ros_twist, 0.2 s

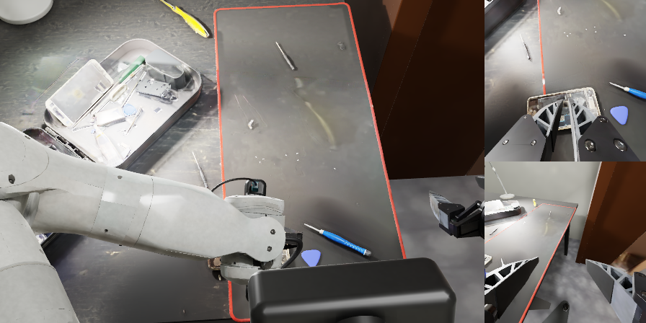R 354 -291 130, 78 24 -58, 29 -96 -2, 80. L 339 32 43, 42 -6 -91, -14 -99 0, 9. Camera -38 73 910, 52 -3 -86, -6 -100 0

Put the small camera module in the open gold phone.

right_twist: {linear: {x: 0.000, y: 0.000, z: 0.000}, angular: {x: 0.00, y: 0.00, z: 0.00}}
right_gripper: {position: 0.080}
left_twist: {linear: {x: -0.009, y: 0.017, z: -0.010}, angular: {x: 0.00, y: 0.00, z: 0.00}}
left_gripper: {position: 0.005}
